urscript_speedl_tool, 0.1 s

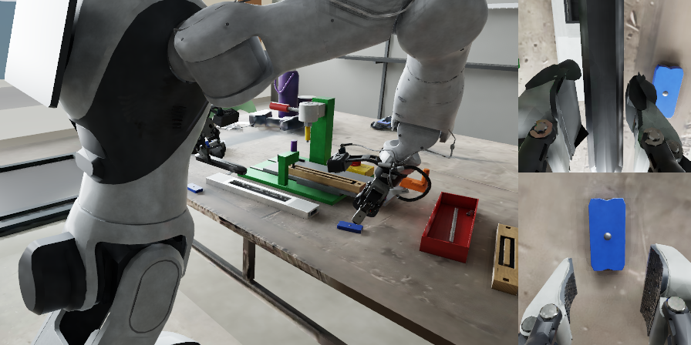R 230 406 785, -38 90 20, 45 -1 89, 46. L -132 357 1048, 36 91 -20, -63 8 -77, 28. Camera 445, 0 36 93, 100 0 0

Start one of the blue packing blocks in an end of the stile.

speedl(in_tool([-0.018, 0.001, 0.045, 0.00, 0.00, 0.00]), a=5) # right
rq_move(159) # right
speedl(in_tool([0.094, -0.024, 0.077, 0.13, -0.03, 0.11]), a=5) # left
rq_move(255) # left
